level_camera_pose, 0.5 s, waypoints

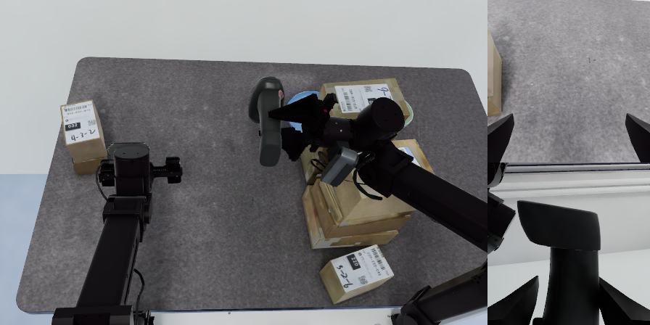R 100 500 404, -98 -17 -7, 16 -99 5, 47. L -142 753 474, -4 57 82, 99 -5 9, 90. Camera 911, 9 84 54, 99 -11 0
R525625351402483493516401505047 L464688368496557582599495509090

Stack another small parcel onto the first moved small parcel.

R525625351402483493516401505002 L427687378474557578594496535090
